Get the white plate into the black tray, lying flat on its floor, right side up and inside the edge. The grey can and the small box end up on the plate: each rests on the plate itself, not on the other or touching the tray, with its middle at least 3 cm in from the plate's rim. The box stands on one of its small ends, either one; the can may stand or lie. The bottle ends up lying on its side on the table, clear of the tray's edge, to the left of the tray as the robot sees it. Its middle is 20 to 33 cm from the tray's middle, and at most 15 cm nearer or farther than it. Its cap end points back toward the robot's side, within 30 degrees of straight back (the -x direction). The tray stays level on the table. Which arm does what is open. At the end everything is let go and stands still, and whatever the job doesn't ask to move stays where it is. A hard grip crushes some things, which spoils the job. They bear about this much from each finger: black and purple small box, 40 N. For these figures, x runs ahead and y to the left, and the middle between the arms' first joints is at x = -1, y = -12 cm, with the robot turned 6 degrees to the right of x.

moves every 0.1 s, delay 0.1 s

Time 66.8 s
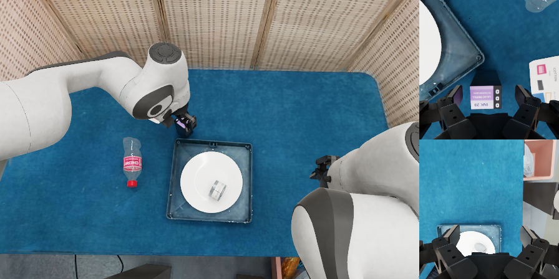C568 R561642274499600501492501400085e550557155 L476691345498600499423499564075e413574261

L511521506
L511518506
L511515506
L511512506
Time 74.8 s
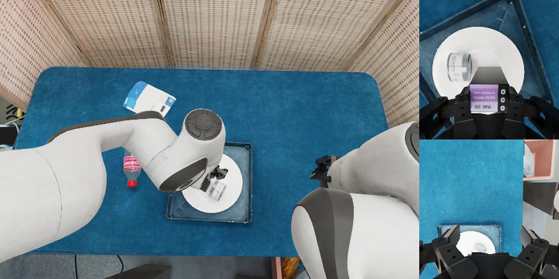C568 R561642274499600501492501400085e550557155 L497688301498600499412499547042e430555236

L504514501
L505515500
L506516499500499497500
L507514498499499496500
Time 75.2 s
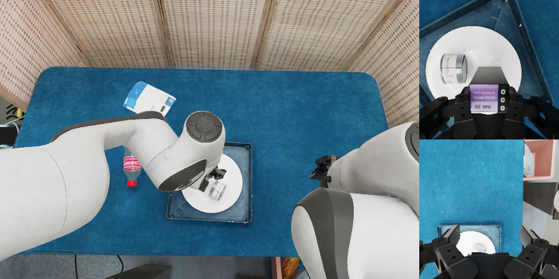C568 R561642274499600501492501400085e550557155 L496690302497600500413497549042e431556237

L508512497499499496500
L508510497499498496500
L507509497499498497500
L507509497499498497500
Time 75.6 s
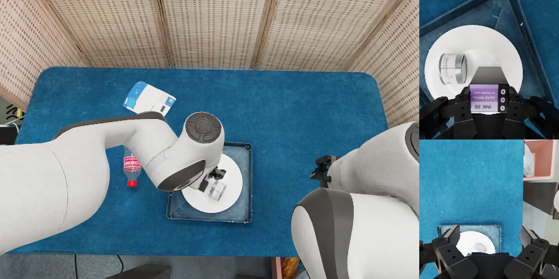C568 R561642274499600501492501400085e550557155 L497691302498600500413498549042e430556239

L507508497499499497500
L507508497499499497500
L505506497
L502504499
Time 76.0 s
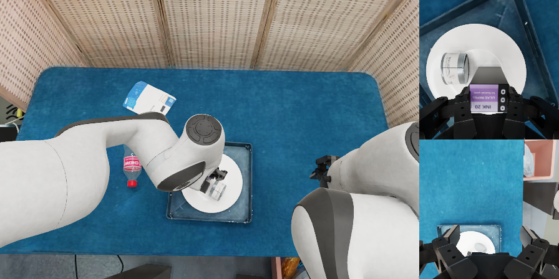C568 R561642274499600501492501400085e550557155 L498692301500600499412500548042e429557241

hold
L499499502
L498498501
L498498501
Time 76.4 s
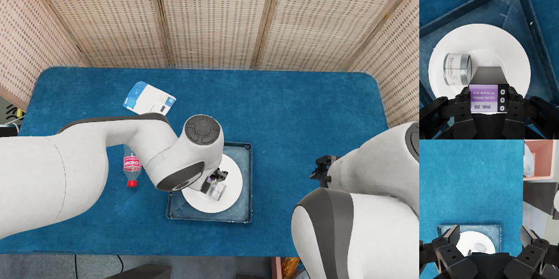C568 R561642274499600501492501400085e550557155 L499693301501600499412501548042e428558242

L499498501
L498498501
L498498501
L498498501
L498498501
L498498501
L498498501501500501533
L499498501501500501533
L499498500501500501533
L499499500500500501520
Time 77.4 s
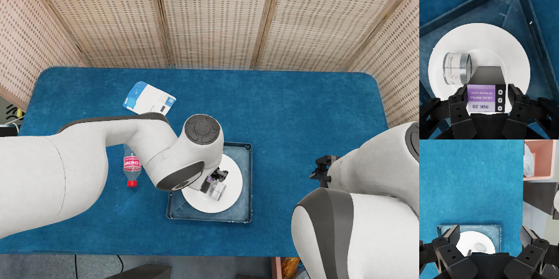C568 R561642274499600501492501400085e550557155 L499693301501600499412501547067e428558242

L498499500500500501508
L498499500
L498499500
L498499499
hold
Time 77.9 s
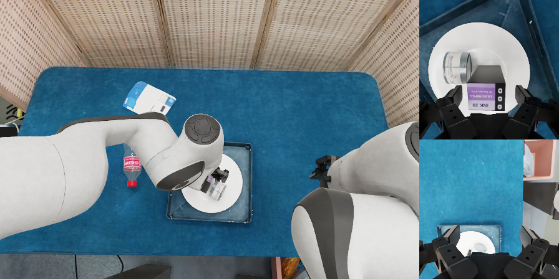C568 R561642274499600501492501400085e550557155 L499693301501600499412501547075e428558242

L498500499
L498501498
L499501498
L499487499
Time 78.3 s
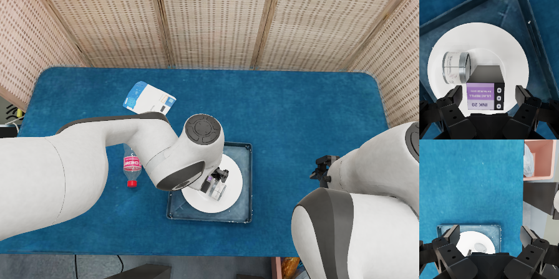C568 R561642274499600501492501400085e550557155 L498692301500600499412500547075e428557240

L500472499
L498457501
L495462502
L492463504502502502500
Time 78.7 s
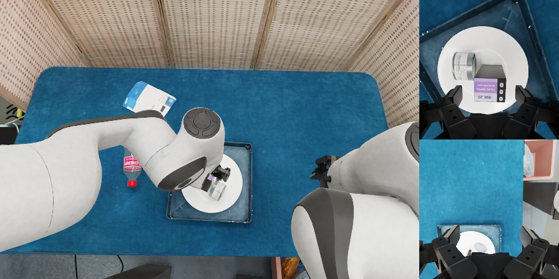C568 R561642274499600501492501400085e550557155 L499682301501600499411501546075e428554234

L492471503
L484464505
L475457509
L463453515499501496500
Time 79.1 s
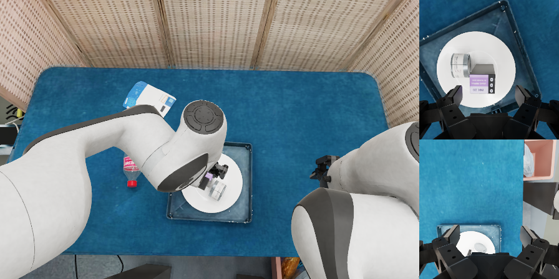C568 R561642274499600501492501400085e550557155 L493675301494600500412494547075e425552227

L458450518499500493500
L465456514499500490500
L476465508499501490500
L487474503499502491500
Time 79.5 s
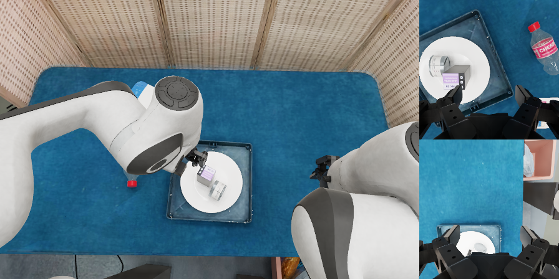C568 R561642274499600501492501400085e550557155 L480665307494600500411495545075e413553225

L493481501500503493500
L496485501500504494500
L497487502500504495500
L496487503500504495500
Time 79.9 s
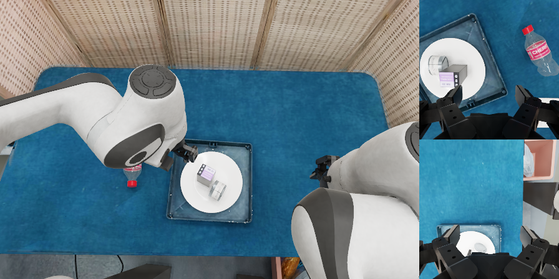C568 R561642274499600501492501400085e550557155 L476662307496600499411497545075e406555224

L495487503500504495500
L495485504501503495500
L496485504501503495500
L499486503501503495500
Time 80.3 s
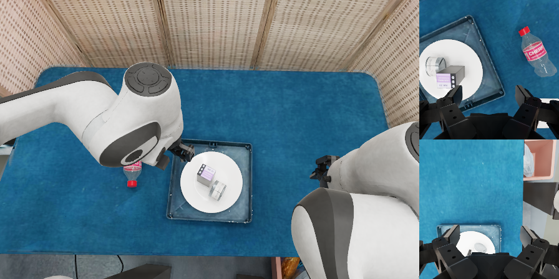C568 R561642274499600501492501400085e550557155 L474661308496600499411496545075e405555223

L501488503500504495500
L502489502500504495500
L502490502500504495500
L503490502500503495500
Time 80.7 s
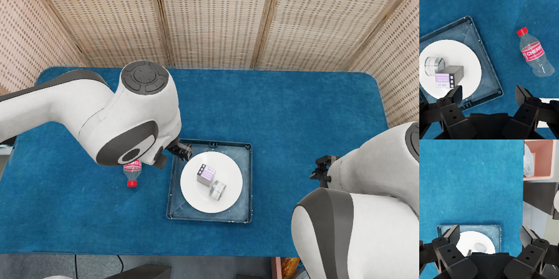C568 R561642274499600501492501400085e550557155 L474660308496600499411497546075e403556223

L503491502500503495500
L502493501500502496500
L502497500500501497500
hold
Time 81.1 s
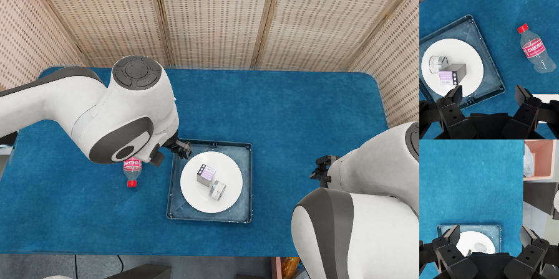C568 R561642274499600501492501400085e550557155 L474657308500600499412500548075e400557223

L500502500
L500504499
L501504499
L501504499
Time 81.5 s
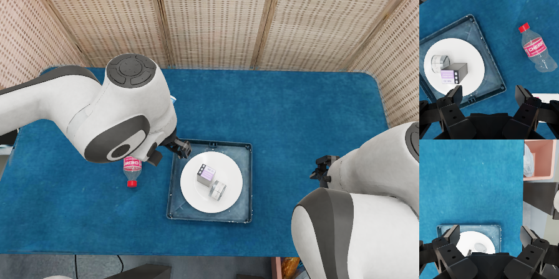C568 R561642274499600501492501400085e550557155 L474657309501600499412501548075e399557223

L501503499
L501503500
L501502501
L501501502
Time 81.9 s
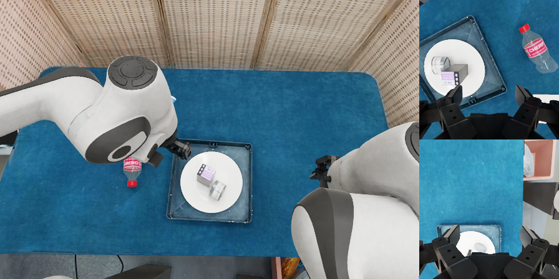C568 R561642274499600501492501400085e550557155 L474658308501600499412501548075e399557223

L500501502
L500500502
L500500502
L500500502
L500500502
L500500502
L500500502
L500500502
L500500502
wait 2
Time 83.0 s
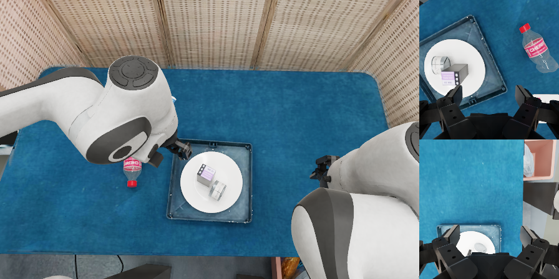C568 R561642274499600501492501400085e550557155 L475658308501600499412501548075e399557223

hold
hold
hold
hold
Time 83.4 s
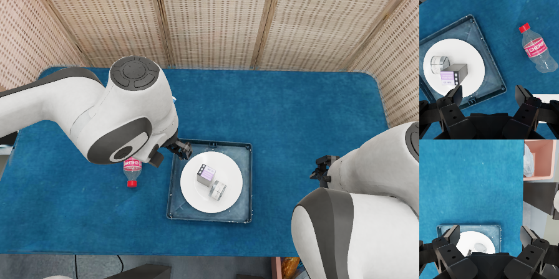C568 R561642274499600501492501400085e550557155 L474658308500600499412501548075e399557223

done
